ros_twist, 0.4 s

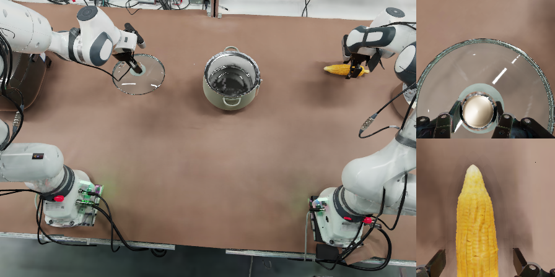R 656 -661 15, -1 3 -100, 100 -3 -1, 86. L 521 330 122, 16 -18 -97, -76 -65 0, 47. Camera -174 -28 1071, 37 2 -93, 7 -100 1

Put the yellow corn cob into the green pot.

right_twist: {linear: {x: 0.000, y: 0.000, z: 0.001}, angular: {x: 0.00, y: 0.00, z: 0.00}}
right_gripper: {position: 0.086}
left_twist: {linear: {x: -0.001, y: -0.004, z: -0.083}, angular: {x: -0.01, y: 0.00, z: 0.00}}
left_gripper: {position: 0.007}
